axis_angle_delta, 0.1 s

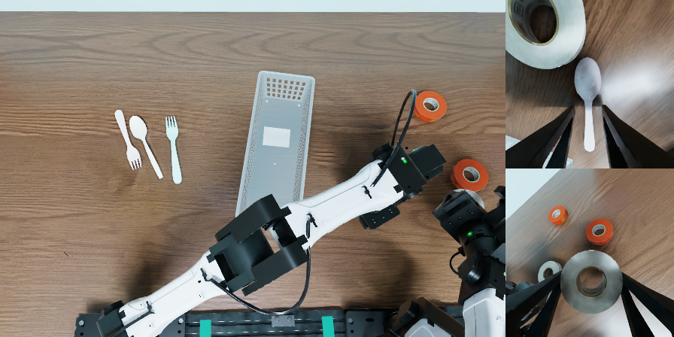R 218 -379 97, 65 -28 -71, -62 -73 -28, 73. L 239 -205 19, 2 -5 -100, -88 -48 1, 38. Camera 54 25 792, 34 0 -94, 0 -100 0

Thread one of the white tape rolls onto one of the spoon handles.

right rotation: -0.62 -0.79 -0.01 0.1; gripper: 5.0
left position: 0.2 -0.3 -0.6; rotation: 0.08 -0.10 0.99 1.0; gripper: 3.8
